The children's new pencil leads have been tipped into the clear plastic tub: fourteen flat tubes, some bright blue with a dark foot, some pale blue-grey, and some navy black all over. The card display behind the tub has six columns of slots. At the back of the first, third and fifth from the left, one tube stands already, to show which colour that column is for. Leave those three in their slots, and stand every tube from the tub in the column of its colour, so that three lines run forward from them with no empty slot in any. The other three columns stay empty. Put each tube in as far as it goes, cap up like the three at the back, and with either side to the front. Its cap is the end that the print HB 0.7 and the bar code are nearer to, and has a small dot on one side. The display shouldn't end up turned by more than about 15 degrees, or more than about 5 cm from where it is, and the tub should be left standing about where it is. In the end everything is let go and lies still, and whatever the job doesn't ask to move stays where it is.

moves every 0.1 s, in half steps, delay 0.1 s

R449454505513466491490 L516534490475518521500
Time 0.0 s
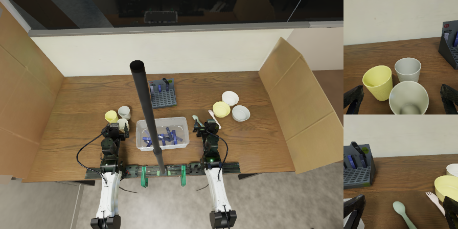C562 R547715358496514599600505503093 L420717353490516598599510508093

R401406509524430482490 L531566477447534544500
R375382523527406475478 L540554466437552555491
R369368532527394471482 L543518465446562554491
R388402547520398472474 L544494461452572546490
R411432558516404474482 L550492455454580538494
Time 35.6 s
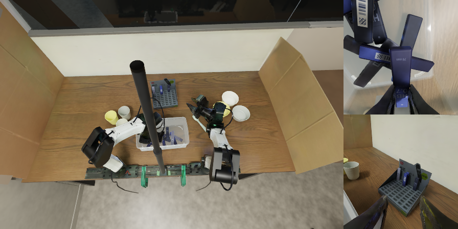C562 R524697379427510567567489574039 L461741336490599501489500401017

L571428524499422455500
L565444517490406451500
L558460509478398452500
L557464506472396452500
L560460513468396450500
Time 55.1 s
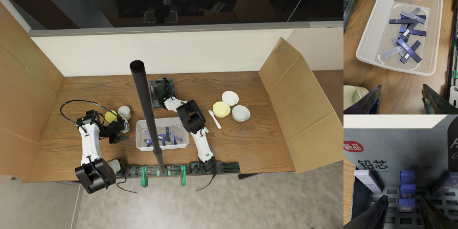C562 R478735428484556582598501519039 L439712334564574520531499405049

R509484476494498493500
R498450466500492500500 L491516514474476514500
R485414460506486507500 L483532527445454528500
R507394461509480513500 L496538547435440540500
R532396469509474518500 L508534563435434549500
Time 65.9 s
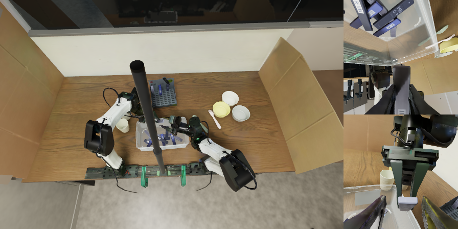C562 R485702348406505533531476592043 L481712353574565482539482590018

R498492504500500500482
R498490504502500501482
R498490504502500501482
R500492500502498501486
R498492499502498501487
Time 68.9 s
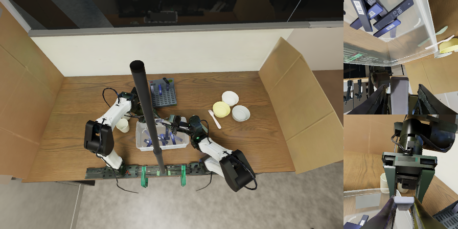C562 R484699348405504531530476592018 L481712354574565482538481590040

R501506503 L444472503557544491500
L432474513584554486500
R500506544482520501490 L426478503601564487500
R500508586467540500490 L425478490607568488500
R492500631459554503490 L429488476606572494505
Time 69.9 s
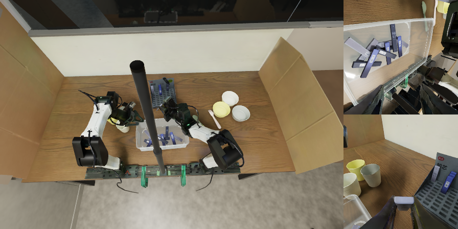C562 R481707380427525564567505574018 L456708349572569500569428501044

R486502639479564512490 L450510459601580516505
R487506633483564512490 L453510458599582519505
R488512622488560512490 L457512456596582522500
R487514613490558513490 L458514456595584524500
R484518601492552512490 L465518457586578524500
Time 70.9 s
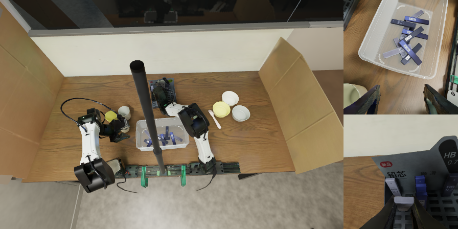C562 R474725422476539589597519518018 L439712336563575521536495407053

R473502529505504504490 L500504491506508501500
R474498519505500504490 L502502492
R474498512505500504490 L502502492
R472496509506500505490 L502502492
R469496505506500505490 L503502495
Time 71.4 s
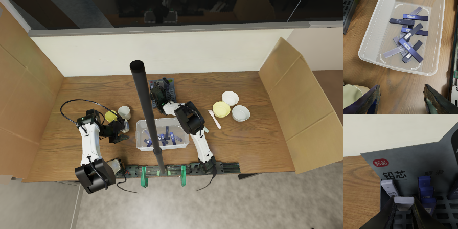C562 R472730426478540589597518515018 L439712335563575521532500405053

R470498504505498504490 L502500496
R475502502
R476506500
R478510499
R481512498
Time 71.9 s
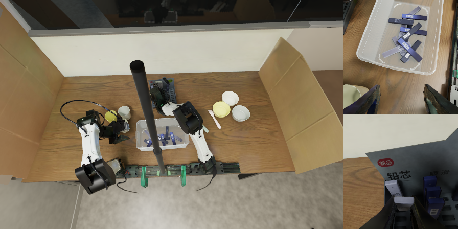C562 R470730426478538590597519515018 L439712334563575521532500405053

R484512497
R484512497
R484512497
R486512498
R486512498
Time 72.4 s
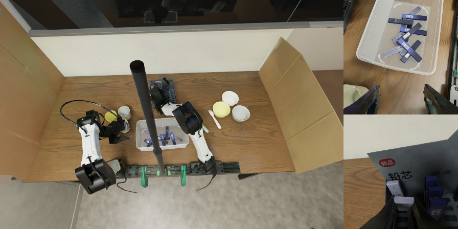C562 R470730426478537590597520516018 L439712334563575521532500405053

R486512498
R490508498
R489508499
R492508498
R494508499
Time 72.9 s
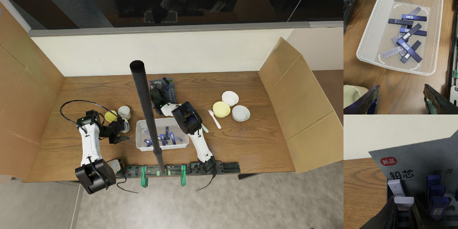C562 R469730426478536591597520515018 L439712334563575521532500405053

R496506498
R496506498
R496506498
R497506497
R497506497
R497506497
R497506497
R497506497
R499506497
R499504497
R499506497
R499506497
R499506497
R499500497
R497496497
R499496493
R500494487
R500496487
R500498485
R500502485
R501506487
R501506487
R503506488
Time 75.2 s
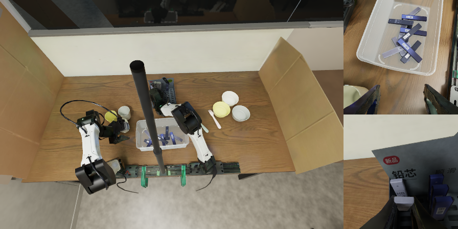C562 R468730426477536591597520516018 L439712334563575521532500405053

R505506489
R506504492
R506504492
R506504492
R506502492
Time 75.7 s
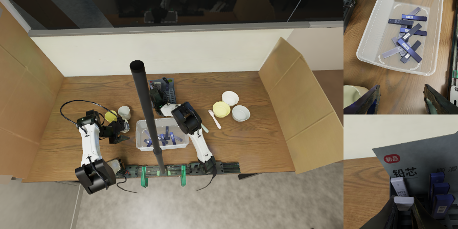C562 R468731426477536590596521516018 L439712334563575521532500405053

R506502492
R503500495
R503500497
R503498497
R503498497
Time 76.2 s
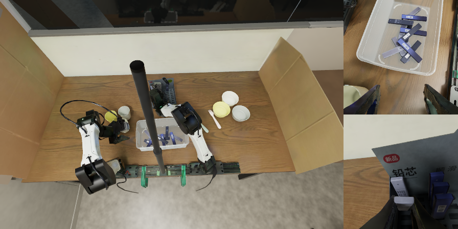C562 R468731425476536590596522517018 L439712334563575521532500405053

hold
R504498502
R504498502
R504498502
R504500502
R503498503
R503498503
R506498501502502496490
R510496498503502493490
R515494500506504487490
R519492502506506483490
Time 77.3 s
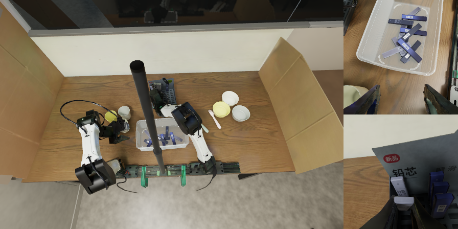C562 R468731424477536590596520517018 L439712334563575521532500405053

R522494506507506481490
R524494509507506481490
R518500508504502486490
R511506505502500490490
R513506506502500492490
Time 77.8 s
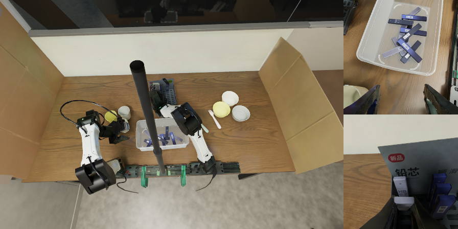C562 R467731423478536591597514519018 L439712334563575521532500405053

R512506508501500494490
R514506509
R515504507
R515504507
R515506507
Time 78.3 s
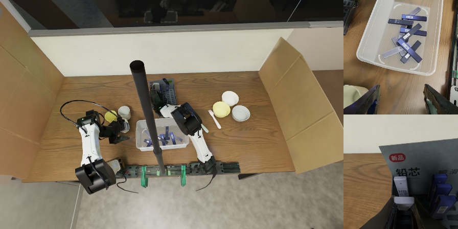C562 R467731423477536590597513519018 L439712334563575521532500405053

R513506506
R509506504
R509506504
R509506504
R509504504
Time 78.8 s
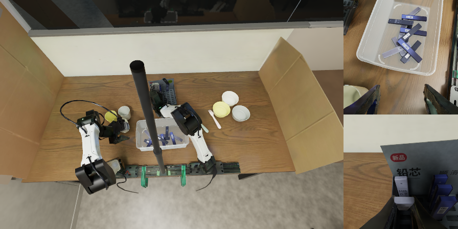C562 R467730423477536590597511520018 L439712334563575521532500405053

R509504504
R509504504
R509504504
R507504503
R507504503
R507504503
R507504503
R507504503
R507504503
R507504503
R507504503
R507504503
R510498502502506496490
R513490500504510495490
R522488504505514494490
R531486505508516493490
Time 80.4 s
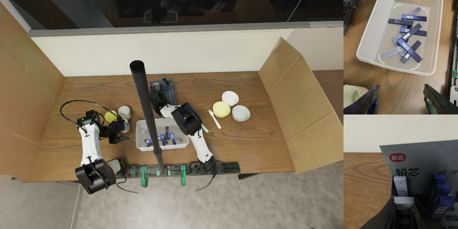C562 R468731423478537590598510520018 L439712334563575521532500405053

R524476511508514497490
R524478509508512497490
R510484507504504500490
R499492502502498501490
R498492504
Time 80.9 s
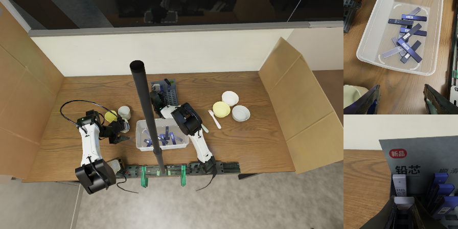C562 R470732422481537591598507518018 L439712334563575521532500405053

R500492504
R500490504
R500490504
R500490504
R500490504
R501490503
R501492503
R501492503
R501492503
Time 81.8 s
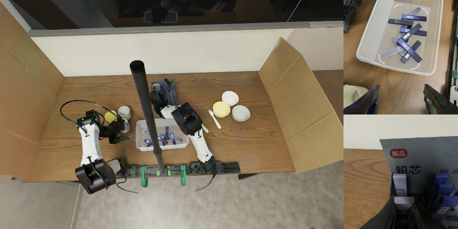C562 R470732422480537591598506519018 L439712334563575521532500405053

R501492503
R499494502
R499492502
R501494503
R501494503
R499494502
R499494502
R501494503
R499494502
R499494502
R501506503496500498490
R504520502491500496490
R499518506485498493490
R495518511481496489490
R492518512477498487490
R490520513478500485490
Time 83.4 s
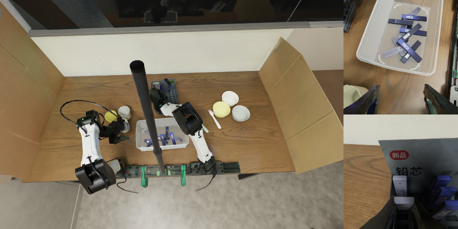C562 R469732423481543588598505519018 L439712334563575521532500405053

R484514515483502490490
R472500518491502496490
R471496515
R473494512
R473490510505498504490
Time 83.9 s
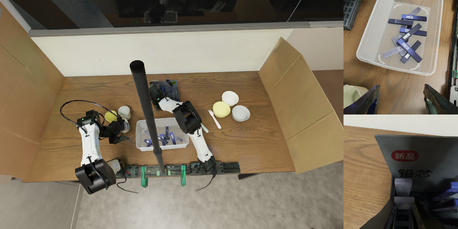C562 R471736425488558580599497517018 L439712334563575521532500405053

R473488510506498507490
R473488510506498507490
R473488510506498505490
R473488510506498505490
R473488510506498505490
R473488510506498505490
R475488506505498504490
R478490501505496504490
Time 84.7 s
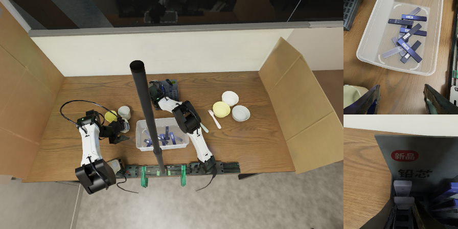C562 R471736426488558581599497516018 L439712334563575521532500405053

R481490498
R487490499
R490492498
R490490498
R491492496
R490492498
R491492496
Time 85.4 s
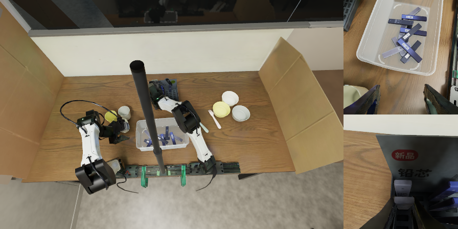C562 R470735427488557582599498516018 L439712334563575521532500405053

R495494497
R495494497
R496494498
R496494498
R498494499
R498494499
R498496499
R498494499
R498494499
R498496499
R500496500
R500496500
R502496501
R502496501
R495502502498500499490
R489510504
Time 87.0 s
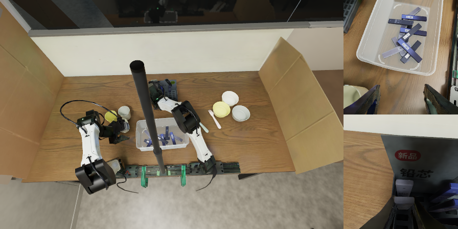C562 R469735427487556581599499517018 L439712334563575521532500405053

R483510508
R482516509
R486524511497500497490
R488530512495502496490
R496526509
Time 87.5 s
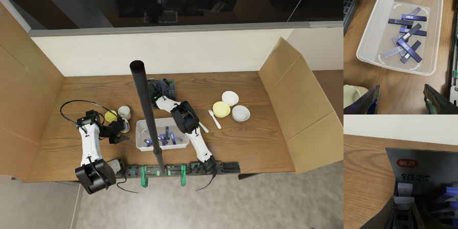C562 R464732428484555582598500519018 L439712334563575521532500405053

R499518506498502499490
R505520504498502499516
R505522504498502499516
R505522504499502497512
R506522505
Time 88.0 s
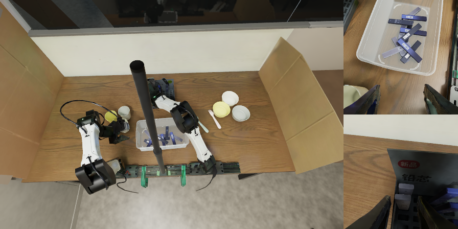C562 R463732428484556581598500520033 L439712334563575521532500405053

R507522503
R507522503
R512512492495504496500
R516502479494506493500
R507470466496498498500 L499508506470476504500
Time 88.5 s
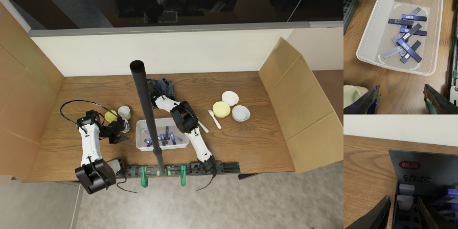C562 R463732428483555582598500520033 L439712334563575521532500405053

R496436456500490504500 L500516513439454507500
R525414470501484512500 L512520526421442514500
R554400488503478517500 L521516541420440525500
R584408499504476520500 L534516546423436533500
R611424507505476518500 L542516548431432539500
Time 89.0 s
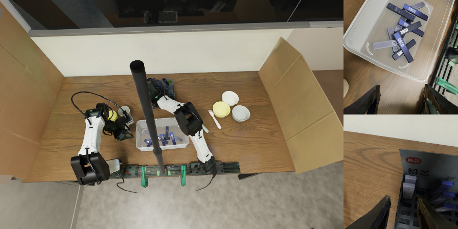C562 R465724422474556579596504528033 L444715337556583502551468420053

R620436498506472516500 L553518551441428546500
R614440482508466515500 L562522551449426549500
R611434465513462515500 L577526549460422552495
R610430452517460515500 L585530546471420553495
R612430435523458513500 L598532536482418553500
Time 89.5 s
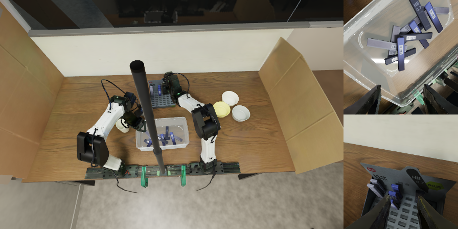C562 R491712424459548577590512541033 L459720344533593485582463456050

R610434419525456512500 L607534532492418551500
R605442397532454508500 L614538520502420547500
R599446383535452505500 L616540512509424542500
R588454362539452502500 L614542502515428534500
R581460350542452500500 L612544497520434527500
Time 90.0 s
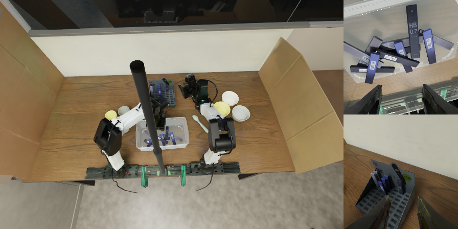C562 R517700410440529575579508560033 L484728344511598487599487493049

R569478342541458497500 L603548486521448521500
R561494345537466495500 L599552482520464514500
R544510371524476496500 L558552485514478513500
R536520398512486497500 L522550490509486513500
R517516435507492499500 L503530503508490510500
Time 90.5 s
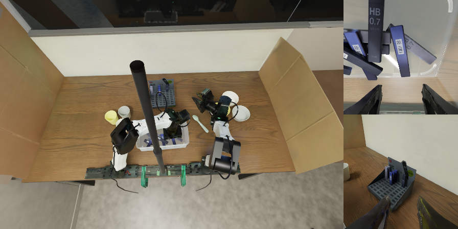C562 R533696386429512570569491572033 L502739337503600494599498513049

R505512460504494500500 L497522505509494509500
R499508478 L498518504507498508500
R504510482 L498518504507500508500
R505510485 L498516504506500507500
R505510485 L498516504506500507500
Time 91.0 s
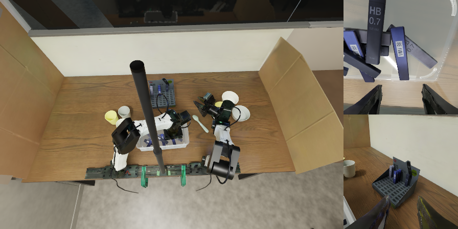C562 R534696381427510568567488574033 L502740337502600496599499517049

R503506488 L498514504504500506500
R502502492 L499508502
L499504502
hold
hold
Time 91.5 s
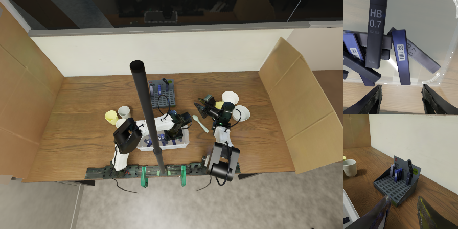C562 R534697379427510567567489574033 L502742338499600498599502517049

hold
hold
L513512501499508493500
L527524504499516488500
L516532499494516493500
L500534491491512500500
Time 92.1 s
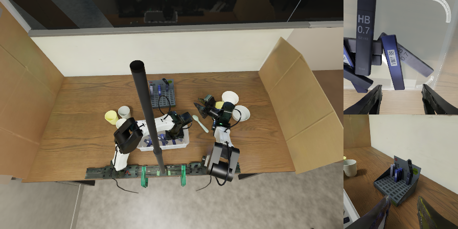C562 R534697379427510567567489574033 L505744339502600500599498515049

L495528491493508501500
L500522496495506497500
L497518497494504499500
L494518493493504501500
L492516494493502501500
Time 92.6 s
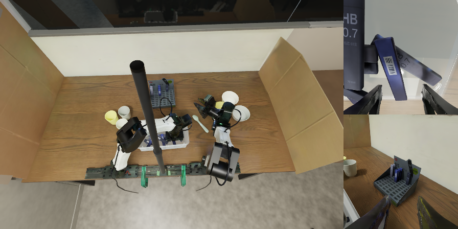C562 R534697379427510568567489574033 L504750338501600498599499512049

L492514494493502501500
L495508496494502499500
L497504497
hold
hold
